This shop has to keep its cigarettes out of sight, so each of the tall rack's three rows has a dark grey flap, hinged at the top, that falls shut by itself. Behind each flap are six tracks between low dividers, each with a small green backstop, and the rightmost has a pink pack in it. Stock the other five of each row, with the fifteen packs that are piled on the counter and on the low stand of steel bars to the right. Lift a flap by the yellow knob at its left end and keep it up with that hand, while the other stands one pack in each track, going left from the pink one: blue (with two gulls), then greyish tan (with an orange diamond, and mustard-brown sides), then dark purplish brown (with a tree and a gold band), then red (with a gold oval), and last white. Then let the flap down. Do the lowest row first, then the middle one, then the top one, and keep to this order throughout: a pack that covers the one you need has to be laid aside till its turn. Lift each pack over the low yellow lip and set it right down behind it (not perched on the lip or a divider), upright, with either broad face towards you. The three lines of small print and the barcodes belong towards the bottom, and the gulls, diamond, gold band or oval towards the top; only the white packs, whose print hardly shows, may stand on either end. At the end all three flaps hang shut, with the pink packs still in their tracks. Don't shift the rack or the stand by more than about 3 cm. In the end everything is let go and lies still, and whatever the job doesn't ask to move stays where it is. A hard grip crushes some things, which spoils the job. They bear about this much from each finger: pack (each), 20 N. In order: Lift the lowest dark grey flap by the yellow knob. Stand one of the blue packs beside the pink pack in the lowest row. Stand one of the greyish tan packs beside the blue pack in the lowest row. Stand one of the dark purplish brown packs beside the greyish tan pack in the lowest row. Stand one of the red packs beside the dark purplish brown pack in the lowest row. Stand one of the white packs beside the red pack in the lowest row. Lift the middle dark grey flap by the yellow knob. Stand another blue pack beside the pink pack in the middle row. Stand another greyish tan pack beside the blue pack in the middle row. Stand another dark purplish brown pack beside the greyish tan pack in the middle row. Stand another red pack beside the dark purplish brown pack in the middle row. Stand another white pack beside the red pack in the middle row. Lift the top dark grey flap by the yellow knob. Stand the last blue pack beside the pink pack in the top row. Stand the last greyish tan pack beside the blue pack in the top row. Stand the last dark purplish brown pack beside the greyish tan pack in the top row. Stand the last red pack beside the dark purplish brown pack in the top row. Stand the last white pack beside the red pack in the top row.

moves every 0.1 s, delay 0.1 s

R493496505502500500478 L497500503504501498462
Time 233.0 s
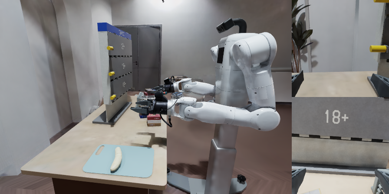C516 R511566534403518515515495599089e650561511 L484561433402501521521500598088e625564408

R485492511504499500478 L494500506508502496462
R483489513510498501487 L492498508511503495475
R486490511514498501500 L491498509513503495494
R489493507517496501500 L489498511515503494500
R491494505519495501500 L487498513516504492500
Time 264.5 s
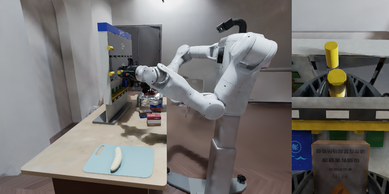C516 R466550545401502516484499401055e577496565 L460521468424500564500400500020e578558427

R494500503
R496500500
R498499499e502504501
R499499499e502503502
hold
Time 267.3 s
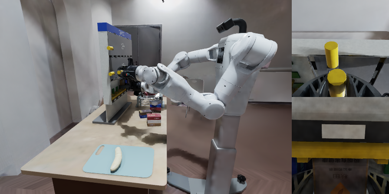C516 R449556549402500517483500402055e572508558 L460521468424500564500400500020e578558427

R500504498e502507500
R500502498e503505501
hold
hold
hold
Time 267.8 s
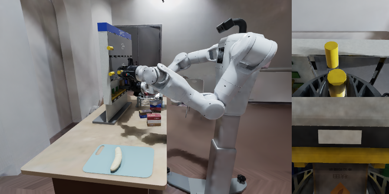C516 R449557549401500517483500401055e572510558 L460521468424500564500400500020e578558427

hold
R500501500500500500514
R500500500500500500512
R500500500500500500508
hold
R509497498
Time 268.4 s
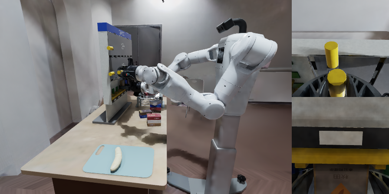C516 R449557549401500517483500401066e573510558 L460521468424500564500400500020e578558427

R519493496
R528490500498500497500
R532489503497500495500
R533490511494501491500
R533493514492502487500e538481530
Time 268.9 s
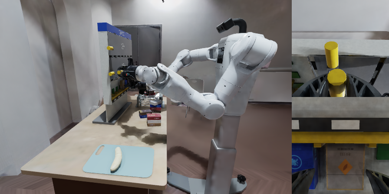C516 R461554549402506518482498402066e580503566 L460521468424500564500400500020e578558427

R521492511494502491500e527489520
R520492512494502493500
R526495515493503490500
R524493516494504491500
R524492514493504492500
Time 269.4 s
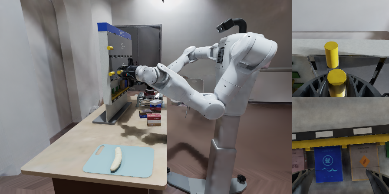C516 R474553556406528520476491403066e595497577 L460521468424500564500400500020e578558427

R528494517492505490500
R524494517494505492500
R523494516494506492500
R527497518492508489500
R518495514494506493500
